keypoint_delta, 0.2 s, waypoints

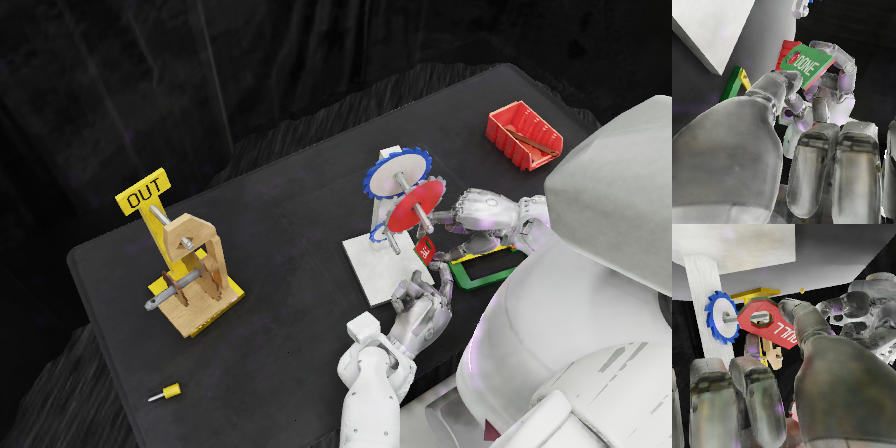R 189 850 529, -71 69 -13, 60 50 -63, 36, tips -47 -74 199, -46 -120 200, -24 -78 98, -3 -82 92, 18 -87 80. L 168 832 464, 3 7 100, 64 -77 4, 23, tips -44 77 196, -43 106 195, -25 75 101, -5 77 96, 15 81 86. Camera 960, 1 83 56, 100 -1 0

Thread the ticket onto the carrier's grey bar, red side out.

R500500500508506493493494508t500500500 L501501499503497501497504500t500501500i500500500r500500500
